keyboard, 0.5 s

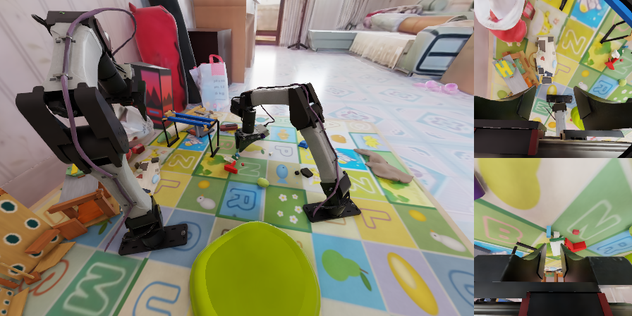R 17 492 681, -4 100 -2, 41 0 -91, 30. L -351 251 517, -9 89 44, 98 1 20, 87. Camera 550, 0 63 78, 100 0 0

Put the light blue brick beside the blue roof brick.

-
